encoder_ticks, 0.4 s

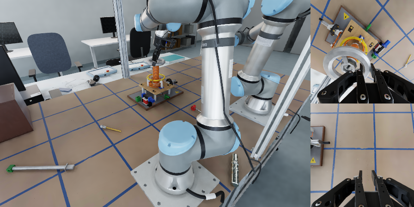R joints 60 -103 133 -135 -82 -30, 440 -426 157, 26 1 -97, 3 -100 0, 29. L joints -116 -104 -87 -71 104 115, 532 40 263, 20 16 -97, -63 77 -1, 24. Camera -235 641 579, 66 -52 -54, -63 -78 -1
2733,882,3560,514,1120,1707,29,728,859,1054,1240,3231,3356,24

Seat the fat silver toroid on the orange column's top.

2733,882,3560,514,1120,1707,28,728,857,1047,1246,3230,3356,0
